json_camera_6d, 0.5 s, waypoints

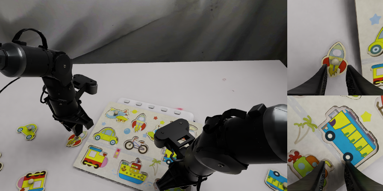R 91 183 463, -9 52 85, 87 -37 32, 26. L -192 92 548, 2 75 66, 83 36 -43, 25. Camera 477, -3 -74 -67
{"right": {"position": [0.091, 0.183, 0.463], "rotation": [-0.479, -0.768, 0.426, 0.873, -0.369, 0.318], "gripper": 0.026}, "left": {"position": [-0.192, 0.092, 0.548], "rotation": [0.564, -0.552, 0.614, 0.825, 0.361, -0.434], "gripper": 0.025}}

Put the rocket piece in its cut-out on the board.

{"right": {"position": [0.090, 0.184, 0.464], "rotation": [-0.473, -0.768, 0.430, 0.876, -0.362, 0.318], "gripper": 0.026}, "left": {"position": [-0.192, 0.112, 0.567], "rotation": [0.559, -0.560, 0.612, 0.829, 0.355, -0.432], "gripper": 0.026}}
